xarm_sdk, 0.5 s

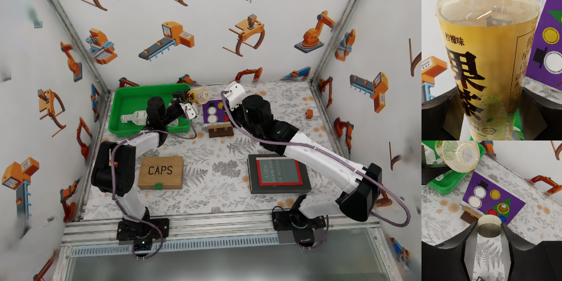R 331 -61 305, 86 40 -30, 48 -83 28, 29. L 472 90 225, 64 -77 -1, -50 -40 -77, 62. Camera -193 27 950, 52 -1 -85, -5 -100 -2
right.set_servo_cartesian([331.1, -60.9, 305.0, 137.3, -65.9, 70.3])
right.set_gripper_position(257)
left.set_servo_cartesian([471.7, 90.4, 225.2, -90.7, -39.8, -140.0])
left.set_gripper_position(545)

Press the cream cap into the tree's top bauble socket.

right.set_servo_cartesian([408.5, -74.8, 213.9, 171.1, -77.5, 17.9])
right.set_gripper_position(220)
left.set_servo_cartesian([546.2, 184.7, 172.3, -117.8, -42.3, -110.1])
left.set_gripper_position(525)
